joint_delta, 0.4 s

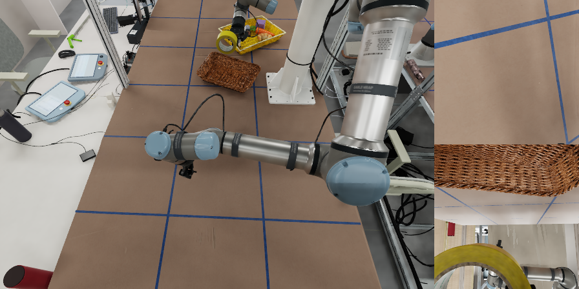R joints 24 -77 121 -190 257 14, 328 -97 230, 12 98 -18, -99 12 0, 22. L joints -78 -96 -91 -78 -159 15, 484 629 182, -26 -37 -89, -24 -87 43, 88. Camera 384 1102 988, 2 -57 -82, -100 -3 -1

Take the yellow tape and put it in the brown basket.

R500500500500500500478 L613436509590304584500
